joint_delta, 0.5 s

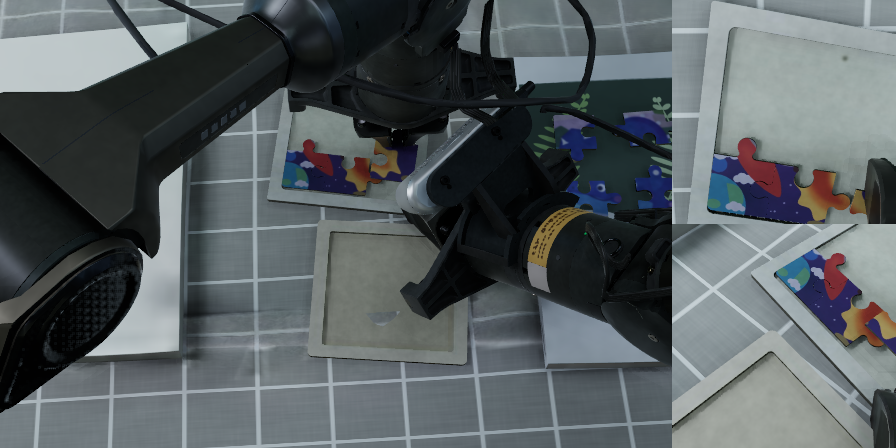R joints 37 113 -37 -17 -31 9, 319 -28 16, 54 55 -64, 71 -70 -1, 0. L joints -42 128 -108 6 65 -47, 375 -12 39, 15 -1 -99, 6 -100 2, 7. Camera -25 19 711, 43 2 -90, 1 -100 -2

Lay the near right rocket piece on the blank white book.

L553411620494471515495
